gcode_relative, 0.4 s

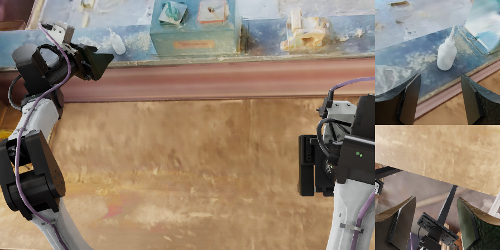R 320 -137 271, 28 46 -84, 47 -83 -29, 60. L 493 477 213, 97 -19 -13, -18 -98 11, 59. Camera -37 -219 1089, 40 37 -84, 44 -88 -18

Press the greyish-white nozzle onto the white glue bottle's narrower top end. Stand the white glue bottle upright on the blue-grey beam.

T1 G91 G1 X0.0 Y0.0 Z0.0 A0.0 B0.0 C0.0 S60.4
T2 G91 G1 X-13.0 Y2.6 Z1.5 A-0.5 B0.1 C-0.1 S59.7
